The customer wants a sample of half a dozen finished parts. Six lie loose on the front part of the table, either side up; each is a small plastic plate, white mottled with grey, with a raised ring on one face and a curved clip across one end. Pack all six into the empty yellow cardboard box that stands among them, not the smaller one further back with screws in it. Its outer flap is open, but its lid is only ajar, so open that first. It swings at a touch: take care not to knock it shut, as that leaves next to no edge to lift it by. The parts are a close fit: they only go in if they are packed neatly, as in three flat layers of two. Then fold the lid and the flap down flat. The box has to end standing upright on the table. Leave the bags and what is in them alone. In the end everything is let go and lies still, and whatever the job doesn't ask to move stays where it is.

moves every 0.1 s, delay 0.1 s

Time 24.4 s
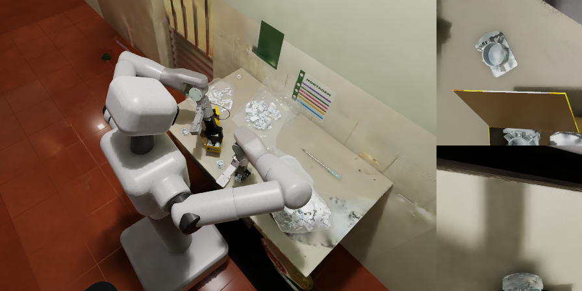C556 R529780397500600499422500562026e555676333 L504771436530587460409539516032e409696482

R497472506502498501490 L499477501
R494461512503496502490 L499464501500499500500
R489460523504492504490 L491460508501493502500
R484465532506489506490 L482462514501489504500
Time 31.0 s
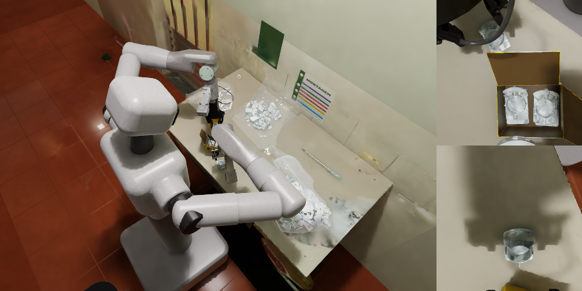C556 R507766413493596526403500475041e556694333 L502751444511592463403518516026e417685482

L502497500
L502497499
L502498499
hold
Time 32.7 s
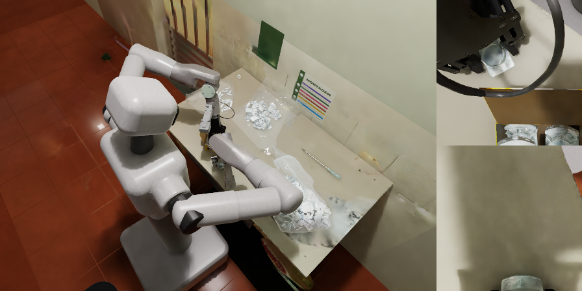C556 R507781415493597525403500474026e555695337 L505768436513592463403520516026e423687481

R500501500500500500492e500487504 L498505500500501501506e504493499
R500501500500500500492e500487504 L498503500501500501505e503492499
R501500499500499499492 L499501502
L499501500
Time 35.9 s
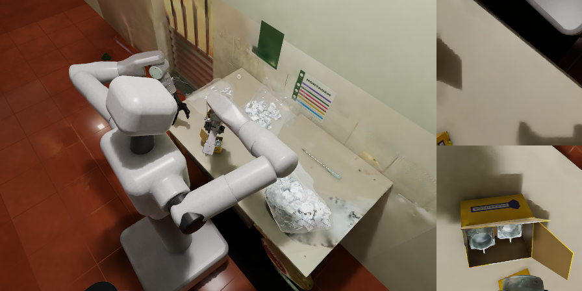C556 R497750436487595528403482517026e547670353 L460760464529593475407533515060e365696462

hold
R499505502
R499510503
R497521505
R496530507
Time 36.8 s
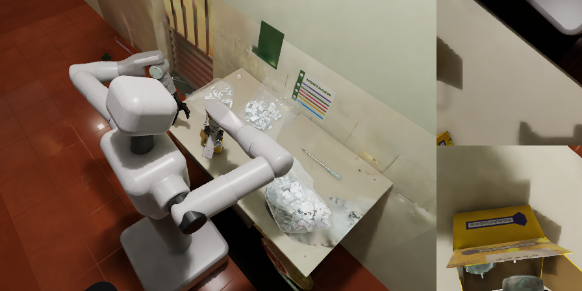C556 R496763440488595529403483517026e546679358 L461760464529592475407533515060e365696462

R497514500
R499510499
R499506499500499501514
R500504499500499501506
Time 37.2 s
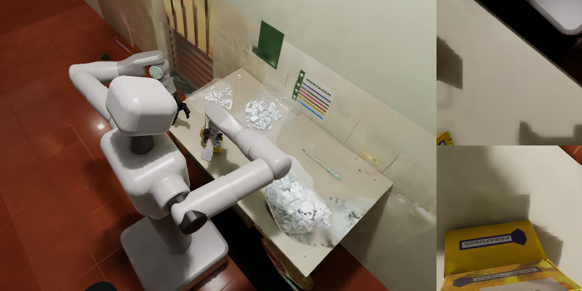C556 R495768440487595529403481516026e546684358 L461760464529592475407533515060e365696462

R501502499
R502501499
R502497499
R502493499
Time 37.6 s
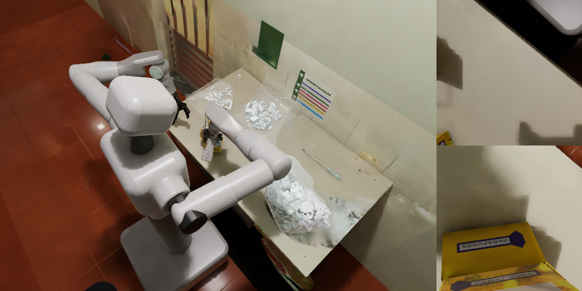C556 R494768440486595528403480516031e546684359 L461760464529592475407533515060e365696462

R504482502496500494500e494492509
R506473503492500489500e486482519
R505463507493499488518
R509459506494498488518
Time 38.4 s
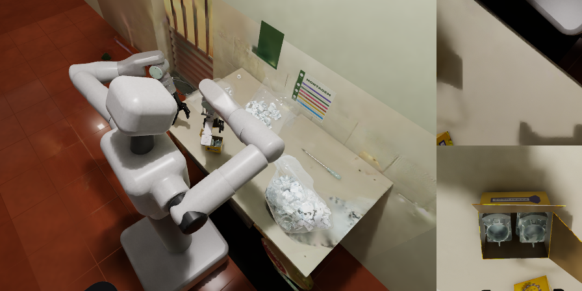C556 R499750441502599517401500516049e539670365 L461760464529592475407533515060e365696462

R501498500e497491500
R502499500
hold
hold
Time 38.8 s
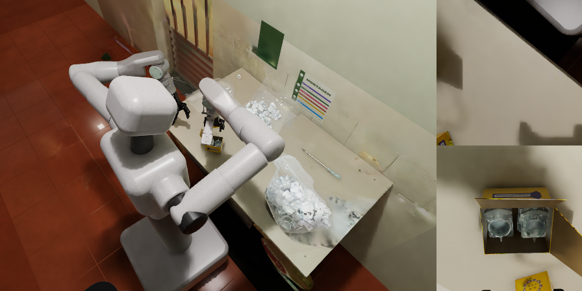C556 R499750441502599517401500516049e539668364 L461760464529592475407533515060e365696462

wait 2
R499501493
R497501487
R496502473
R494502462e510486478
R493504456500501499500e510485475
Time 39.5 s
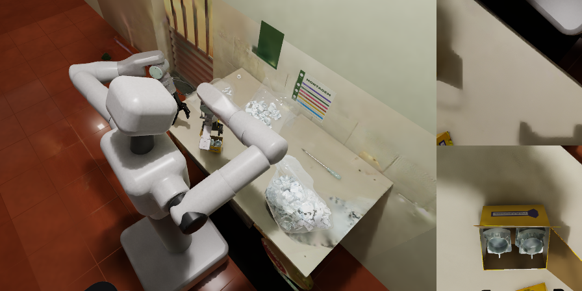C556 R497751434502599517401499516049e541667361 L461760464529592475407533515060e365696462

R495505458
R496514469
R499521482
R500524496
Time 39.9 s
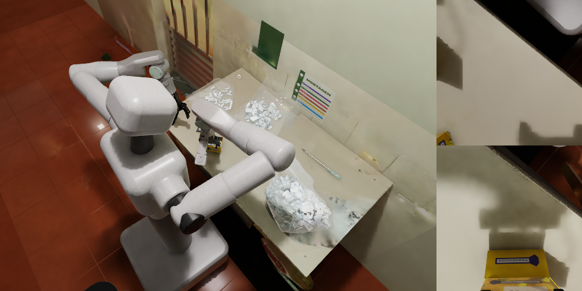C556 R495756419504598518401501517049e544665355 L461760464529592475407533515060e365696462

R501522506e498509509
R503511519e494505513
R506500527
R506498532
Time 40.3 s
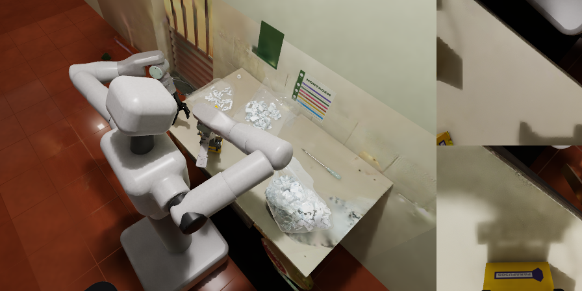C556 R496761424504599517401501517049e543668358 L461760464529592475407533515060e365696462

R505500533
R505508531
R504513528e494522517
R503518520e497526514
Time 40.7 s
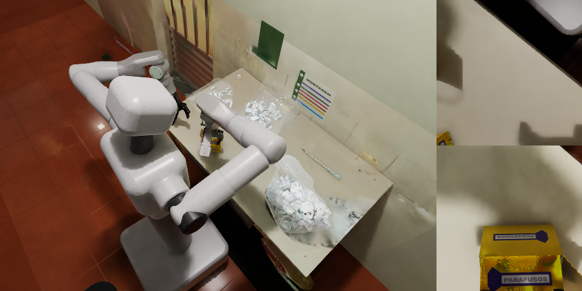C556 R499762436504598517401501517049e540671364 L461760464529592475407533515060e365696462

R500520516
R499513510
R499506505
R497487504
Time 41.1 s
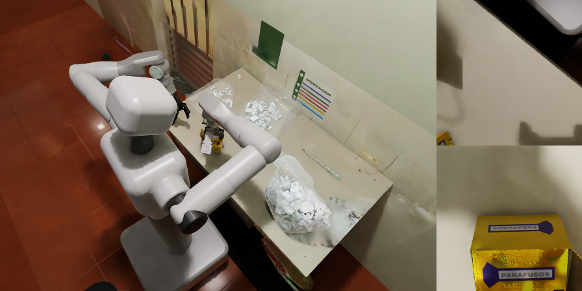C556 R499767442504598517402501517049e538677368 L461760464529592475407533515060e365696462

R494472505e498492500
R485470510e492490506
R475478511
R469490511
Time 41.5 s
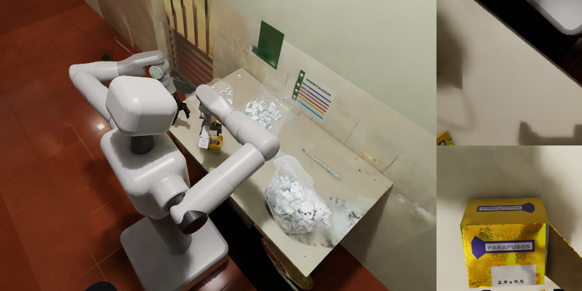C556 R495759443503599516402500518049e536675370 L461760464529592475407533515060e365696462

R468498512
R479512508
R491523504
R501525499
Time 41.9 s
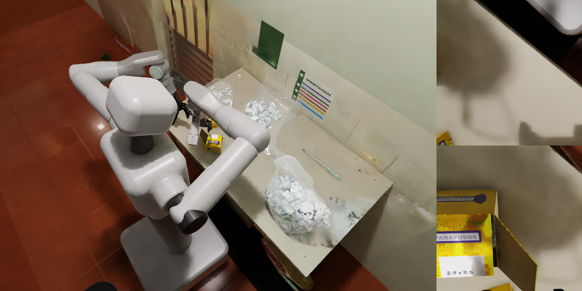C556 R485760447504598518401501517049e530676375 L461760464529592475407533515060e365696462

R503521497
R510503497
R515489497
R520483497
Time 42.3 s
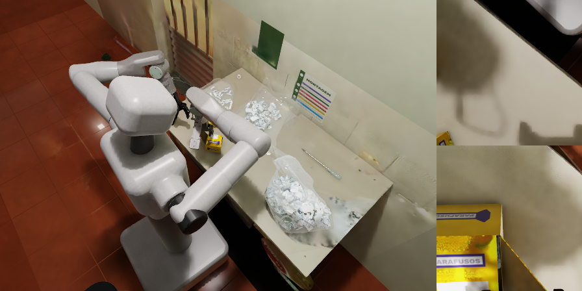C556 R487765446503599517401501517049e532681375 L461760464529592475407533515060e365696462

R522484497
R527492496e511489486
R530498495e512493485
R531507494
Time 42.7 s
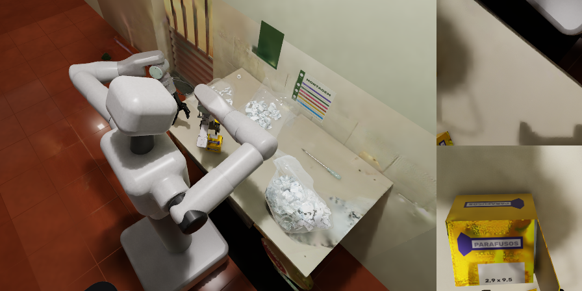C556 R497761445503598517401500517049e537678370 L461760464529592475407533515060e365696462

R526513495
R517517495
R512518496
R506514497
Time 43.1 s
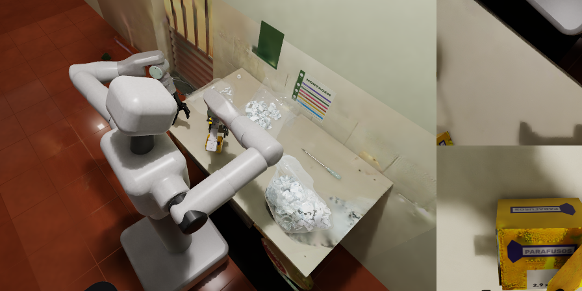C556 R505766444504598518401501517049e540680366 L461760464529592475407533515060e365696462

R503510498
R502505499e502510498
R502503500e502509498
hold
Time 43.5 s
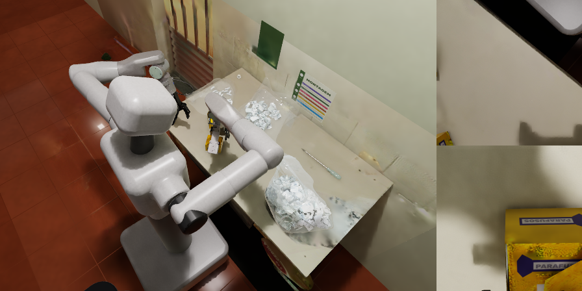C556 R506769443504598517401501517049e540682366 L461760464529592475407533515060e365696462

hold
hold
hold
R501494500
R501488499
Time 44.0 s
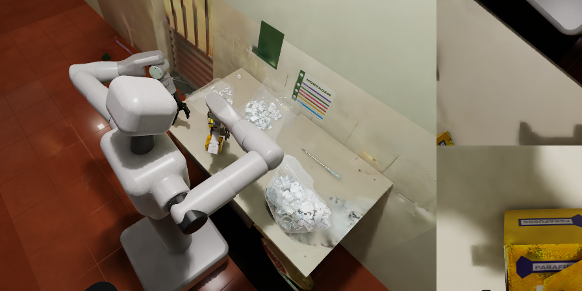C556 R506768443503599517402500517049e541682365 L461760464529592475407533515060e365696462

R501471492
R502458484
R505452479
R506454475
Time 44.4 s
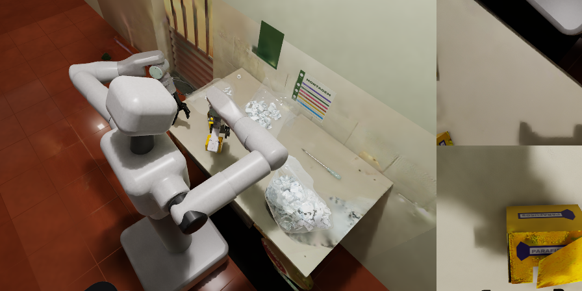C556 R506757438503599516402500518049e543676362 L461760464529592475407533515060e365696462

R505466481
R504478489e499472485
R502490495e497481493
R504495498
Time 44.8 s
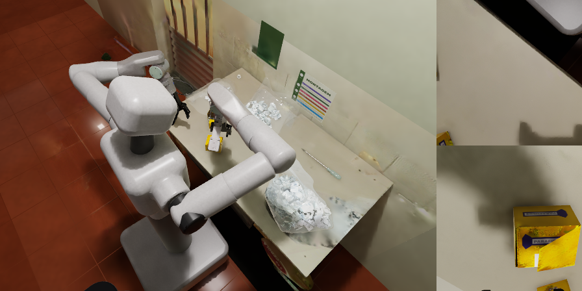C556 R507746432503599517401500517049e545667355 L461760464529592475407533515060e365696462

hold
hold
hold
hold
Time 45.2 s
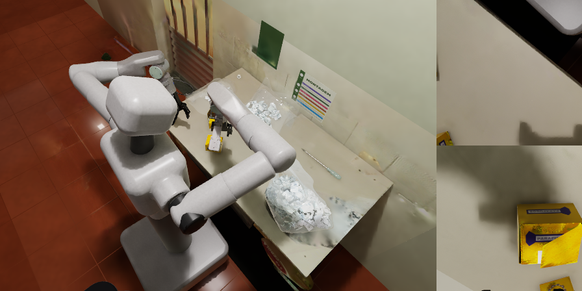C556 R507745432503598517401500517049e544665354 L461760464529592475407533515060e365696462

hold
hold
hold
hold
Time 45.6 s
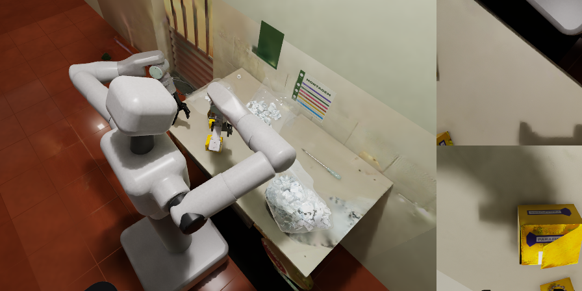C556 R508745431503598517401500517049e544665354 L461760464529592475407533515060e365696462

hold
hold
hold
hold
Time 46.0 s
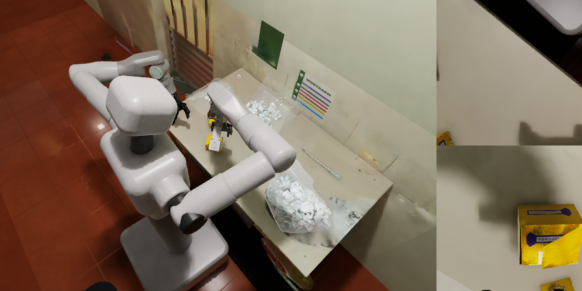C556 R508745431503598517402500517049e544665354 L461760464529592475407533515060e365696462

done
